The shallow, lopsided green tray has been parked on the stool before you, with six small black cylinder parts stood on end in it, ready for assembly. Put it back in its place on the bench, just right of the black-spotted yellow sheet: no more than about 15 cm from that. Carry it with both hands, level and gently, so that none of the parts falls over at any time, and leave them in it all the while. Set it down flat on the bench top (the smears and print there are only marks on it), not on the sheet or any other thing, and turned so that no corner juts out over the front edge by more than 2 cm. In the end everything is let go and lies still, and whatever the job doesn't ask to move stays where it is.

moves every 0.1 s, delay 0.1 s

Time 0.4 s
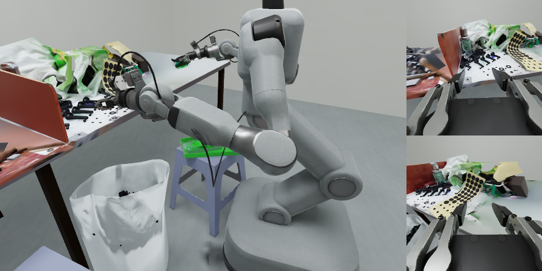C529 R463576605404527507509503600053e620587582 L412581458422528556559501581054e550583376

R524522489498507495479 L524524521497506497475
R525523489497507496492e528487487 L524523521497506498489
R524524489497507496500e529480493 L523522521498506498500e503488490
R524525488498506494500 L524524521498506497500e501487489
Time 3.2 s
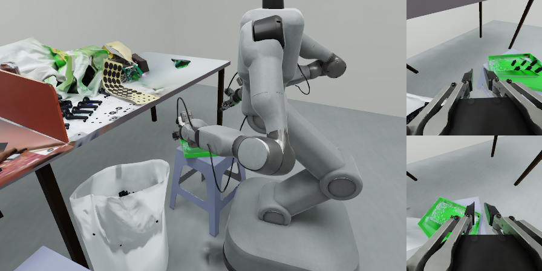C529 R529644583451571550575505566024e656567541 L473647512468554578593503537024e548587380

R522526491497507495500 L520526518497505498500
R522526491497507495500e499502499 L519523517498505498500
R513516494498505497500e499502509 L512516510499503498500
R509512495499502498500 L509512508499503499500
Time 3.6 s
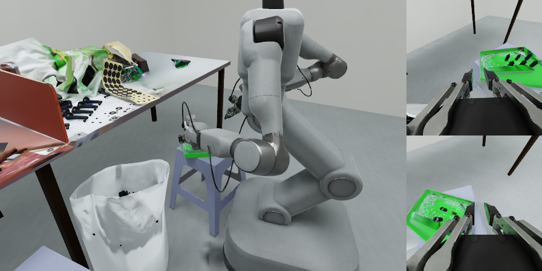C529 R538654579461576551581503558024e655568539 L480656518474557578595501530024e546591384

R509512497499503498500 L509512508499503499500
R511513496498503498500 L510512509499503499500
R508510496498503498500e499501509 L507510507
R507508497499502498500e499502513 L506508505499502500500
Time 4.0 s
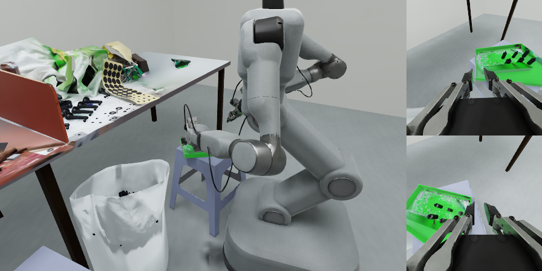C529 R542659578465578551584502555024e655568540 L483660522478559578596501527024e545592387

R504506498500501499500 L505507504
R503504498 L503504503
R503504499 L503504503
R504505499499501499500e499501509 L503505503500501499500
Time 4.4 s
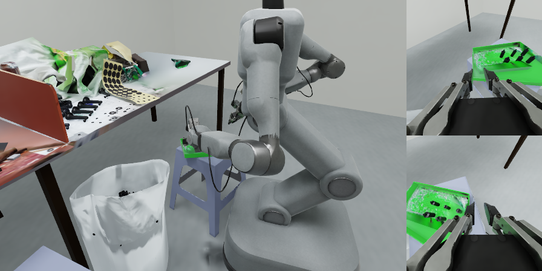C529 R543661577467579552585501553024e655569542 L485662523479559578597501525024e545593388

R505506498499502499500e498502510 L504506503
R503504499 L503505503
R501503499 L502503502
hold
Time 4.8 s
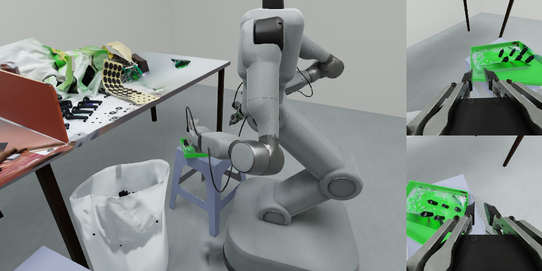C529 R545663577468580552586501551024e654569544 L487664524480559578597500524024e545594389

hold
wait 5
R495505494500500499494 L494502507499501500494
R490509488500500499494 L488505514499501500494
R486517482 L482511521500501500495
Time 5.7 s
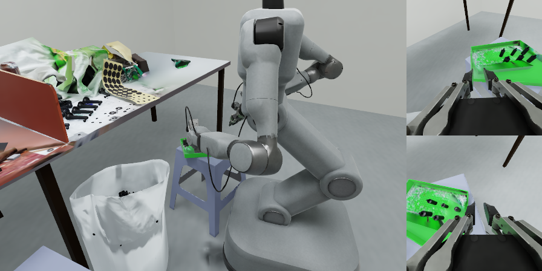C529 R543664576469579552585499552021e653571544 L485665526481560578597500524021e544595391

R486524481e483523498 L482517521
R488523484e484520503 L484517518
R492521490499500500500 L490519510
R497519496 L496520504
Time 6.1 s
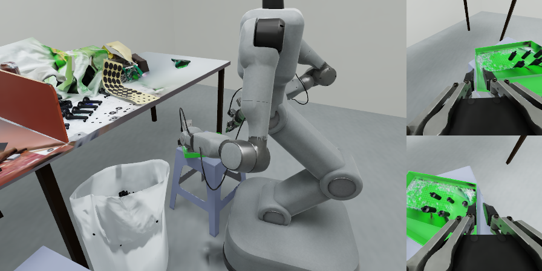C529 R539672570469580552586500552019e647579543 L478670534481560578597500523018e539600400

R498517497 L499520501
R498514496499500499500e493507508 L500515502
R498511495e493506510 L499512501
R498508499 L500510501
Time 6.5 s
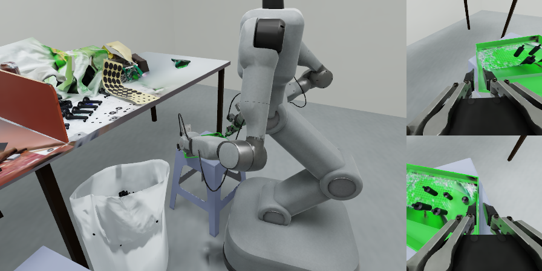C529 R538678569470581551586499552019e645582545 L477677535481560578597500524018e538602403

R500507499 L500509500
R500507500 L501508500
R499507499 L501508499
R499507499e496503508 L501508500
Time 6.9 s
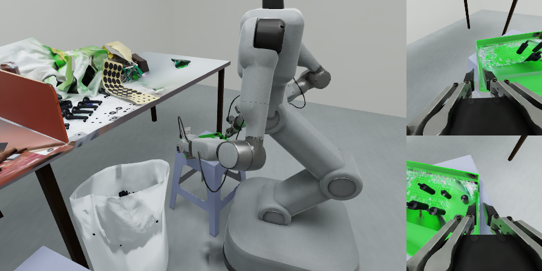C529 R538681569470581551585499552019e643583546 L477680535481560578597500524018e537602405

R499505498e497502509 L501505500
R499501501500500500481 L501502500500500500481
R500500500499500500481 L501500500500500500481
R500500500500500500491 L501500500500500500490
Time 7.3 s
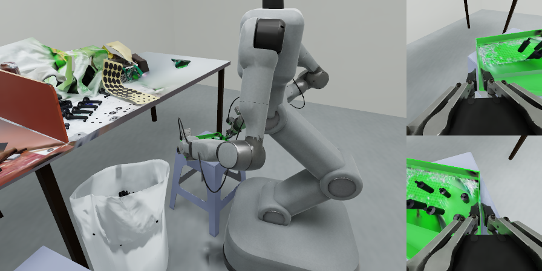C529 R538683568470581551586499552006e642584548 L477682535481560578597500523007e537602406

hold
hold
hold
hold
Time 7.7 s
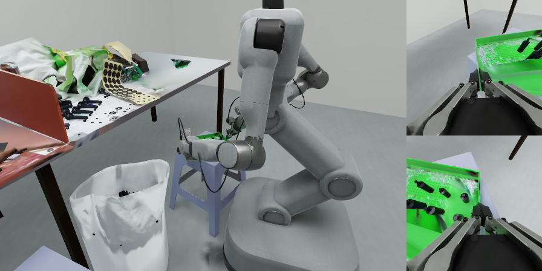C529 R538683568470581551585499552003e642584549 L477682535481560578597500523003e537602405

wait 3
R500496500 L500497500
R499492500 L500493500
R497483504499499501498 L499483501500499500497
R494475508500497501498 L498475502500497500497
R493475511501496501498 L497474504501497501497
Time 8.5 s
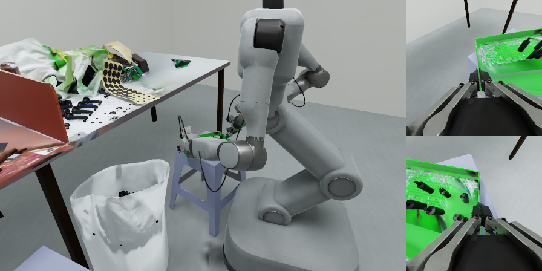C529 R538679569470581550585499553003e643583550 L477679535480561577597500525003e538602404

R493480510500497501498 L497478504501497501497
R495489506 L499488503
R497494503 L499493502
R499498501 L499497501
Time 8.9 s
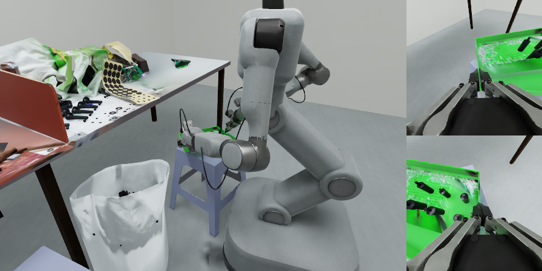C529 R536673572468581549583499555003e645580553 L477673536477561576596501528003e540602403

R499498501 L499497501
R498498501 L499497502
R498498501 L499497502
R499499501 L499498501
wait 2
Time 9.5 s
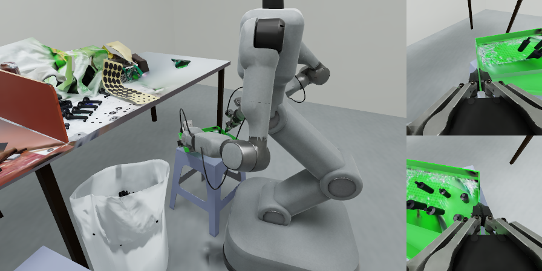C529 R536673572468581549583500556003e645580554 L477672536477561576596501528003e540602403

hold
R497494504500498500498 L500493502501499500497
R496488508 L500488502501497500497
R491475517500494500498 L500475505500494500497
R488466525500491500498 L500466508500492500497
R484457532501490501498 L499457513501490501497
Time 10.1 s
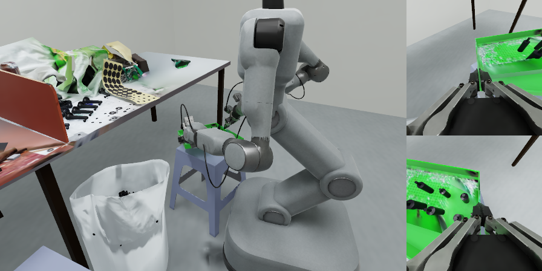C529 R534666576465582546580500561003e646576560 L477666537473561575594500534003e543602404

R485456532501490501498 L501457512501490500497
R485455531501490501498 L502455513501490500497
R486454530501490501498 L503454513501490501497
R487452529501491501498e505469524 L504452513501491501497
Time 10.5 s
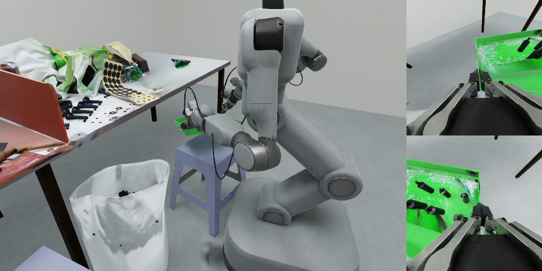C529 R528650589458581541570500571003e647565575 L477649542463561570588500547003e548604408

R489451526501491500498e505468521 L506452512501492500497e438493489
R491450525501492500498 L506450512500493501497e396484484
R492449523501492501498 L507447511498494503497e397481499
R492449523501493501498e504464514 L508444511498494503497e418484518
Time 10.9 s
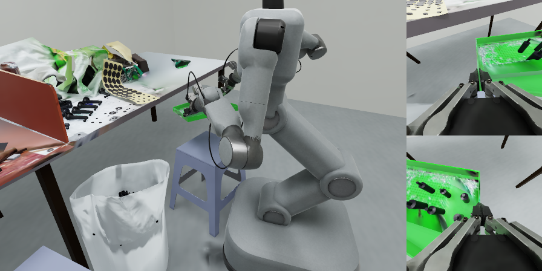C529 R524630599454582535561500579003e649553584 L479631546455560566581497558003e533603409

R491448523502494500498e501467515 L506444513499495503497e439488531
R486450525503493500498 L500447517500496503497
R483452527502493501498 L497450518501495502497
R478464526501494501498e487484523 L491462518501495502497e471492540
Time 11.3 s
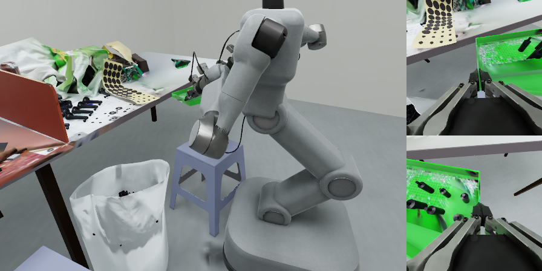C529 R520611608451582531553500585003e649542589 L480611550448561560576500565003e509598420

R475474524501496501498e480478531 L486473518501496502497e473490533
R477482521500496500498 L484481517500497501497
R475488521500496500498 L482486517500497501497
R471492521500496500498e473481529 L479491517500497500497e477485521
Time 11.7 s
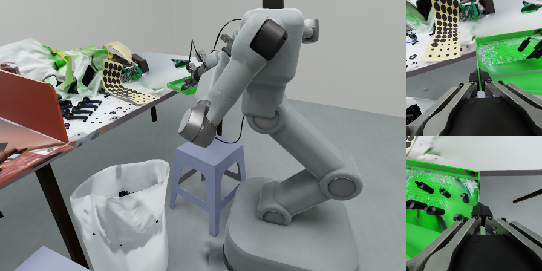C529 R510601617448581528547499588003e642537599 L475600557444560557571500570003e500595433

R471494520499497500498e472479528 L478493517500497500497e471480519
R470496520499497500498 L475494518499497502497
R470498520 L476497518499497501497
R471499519500497500498 L476499517e478480514
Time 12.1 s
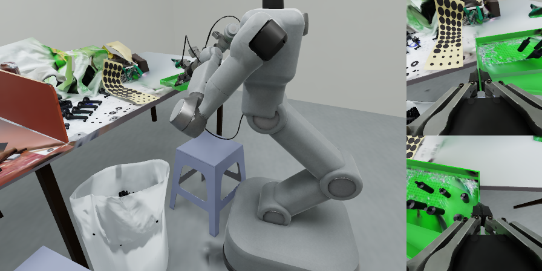C529 R498598625447581526543499590003e630530609 L466598563441560554568500573003e492590441

R470499519 L475499518500498500497e473475511
R469501519499498500498e469487518 L473499518500498501497
R469501519499498500498e469488516 L474500518500498501497
R470502519499498500498 L474501518500498501497e481477513
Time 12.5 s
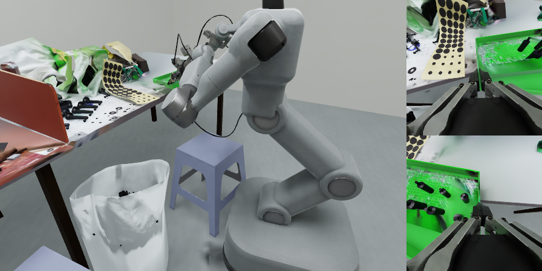C529 R485598633446581524540499592003e618526617 L455598570440560552565500576003e485583446

R469501520500498500498 L473501518500498501497e478472513
R469502519500498500498 L472500518499498501497
R469503519499498500498 L473502518
R469504519499498500498 L473503518500498500497e486477514
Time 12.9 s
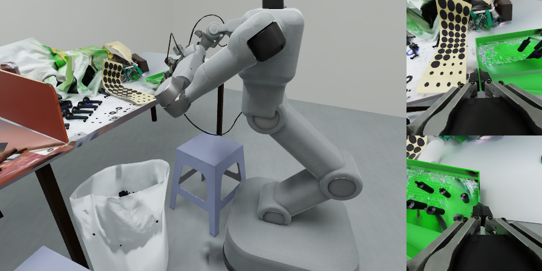C529 R473599640445581522537499593003e606523622 L445599576438560550563500578003e479575451

R469504518 L473503517e484473514
R469504518500499500498 L472503517499499502497
R469506518500498500498 L472505518499498501497
R470506518 L473505518
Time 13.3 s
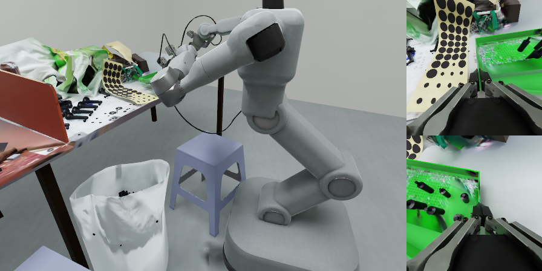C529 R460601648445581521534499594003e593521625 L434600583437560549561500579003e475567456

R482504511 L484503511e492483509
R484505508e480490501 L486504508e492482507
R484508509499499500498e477488500 L485506509500500501497
R483507509 L485507509
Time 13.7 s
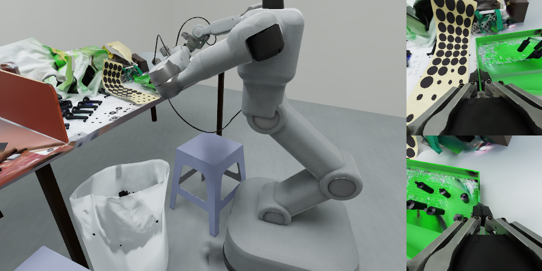C529 R452603652445581520533500594003e583518625 L427603587436561548560500580003e473562460

R487505509 L488505509
R489505507 L490504507
R491504505 L492503506500499501497e498491508
R494505504 L495504505e498491506
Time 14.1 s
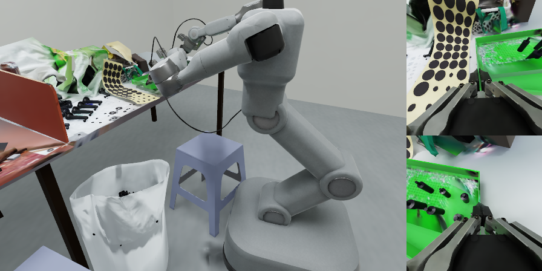C529 R447606655445581520532499595003e576516625 L422605590436561547559500581003e473561463

R496505502e491491499 L496504503
R497507501e490490498 L497506502
R497505502 L498506503
R497505502 L498505503
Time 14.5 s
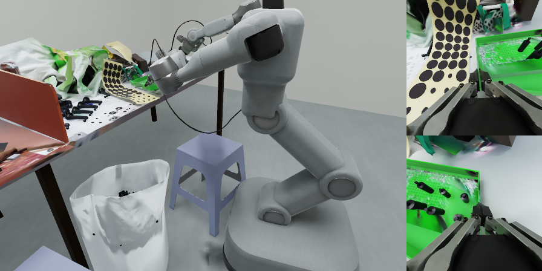C529 R446608656445581520533499595003e573515625 L421608590435560547559500581003e473559464

R498503502 L499503503
L500501502
hold
hold
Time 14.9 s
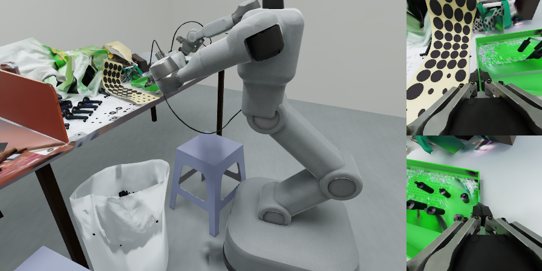C529 R445609656445581519533500595003e571514625 L420609591435560547559500581003e473560464

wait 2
R500502500 L500502501
R500504500 L500504501
R500505499 L501505501
R500505499 L501505500
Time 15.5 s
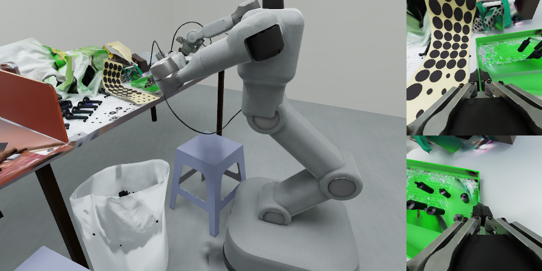C529 R445610656445581520533500594003e571515625 L420610591435560547559500581003e473560464

R500504499 L500504500
R499503499e495493499 L500504501
R500500500 L500500500
R500500500 L500500500
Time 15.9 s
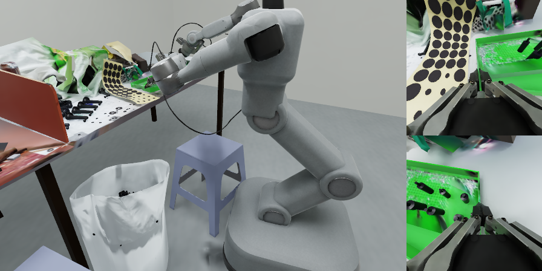C529 R445611657444581520533500594003e570514624 L420610591435560547559500581003e473560465

hold
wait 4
R500501500 L500502500
R500501500500500500516 L500502500500500500515
R500501499500501501516 L500501500500500500515
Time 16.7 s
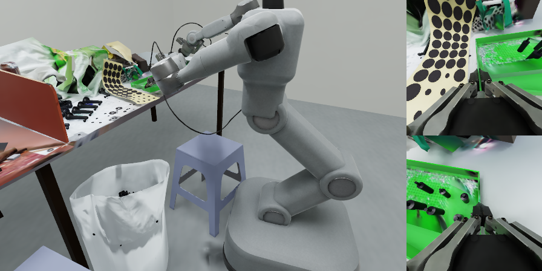C529 R445611657445581519533500594004e569513624 L420610591435560547559500581004e473560465

R501501500500501500513 L500501499500500500513
R503502503 L499502498500499500505
R502501504 L499502498
R501501502 L499501498
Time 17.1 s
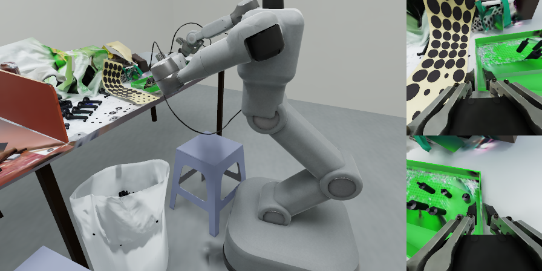C529 R444611656444581519533500594018e569513624 L420611592435560547559500581017e473560465

hold
hold
R501492500 L500493499
R501485500 L500485499
R504466499 L505467498
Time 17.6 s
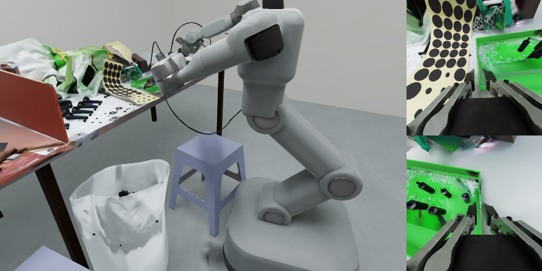C529 R444610656445581520533500594018e570512624 L420610591435560547558500581017e473560464

R510453500e523483499 L509453495
R515444497e531482499 L518448490
R521445494 L525450485
R515468496 L519471492
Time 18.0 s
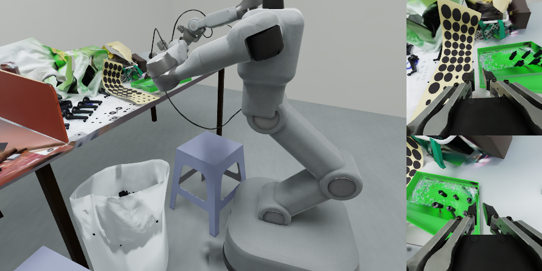C529 R449592655445581520533499594018e577507624 L425594586435561546558501582017e470556462

R504489498 L508487501e496491497
R503501500 Le497493499
R503501502 L499498500
R503501502
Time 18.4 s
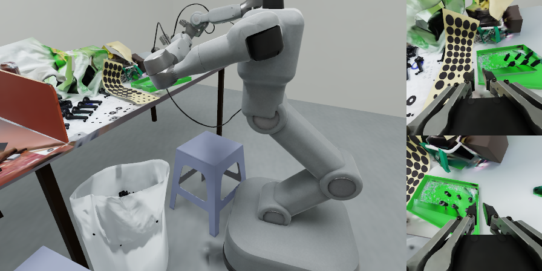C529 R451586653444581520533500594018e583507624 L428589585435560547558500581017e469554460

R503501502
R502501501
hold
hold
